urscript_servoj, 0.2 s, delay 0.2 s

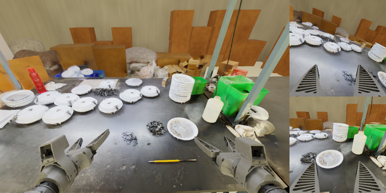R joints -143 4 9 -166 5 -26 7, 208 -259 158, 92 1 -39, 1 -100 0, 119. L joints 140 -17 -9 -167 -16 32 -12, 217 247 171, 93 -3 -36, 9 -94 32, 119. Base. Camera -119 25 586, 84 0 -54, 0 -100 -1
servoj([-2.4996, 0.0616, 0.1569, -2.8913, 0.0868, -0.4451, 0.1164]) # right
rq_move(2) # right
servoj([2.4434, -0.2944, -0.1530, -2.9121, -0.2825, 0.5513, -0.2142]) # left
rq_move(2) # left
set_base([0.000, 0.000, 0.0000])

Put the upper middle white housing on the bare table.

set_base([0.020, 0.000, 0.0000])
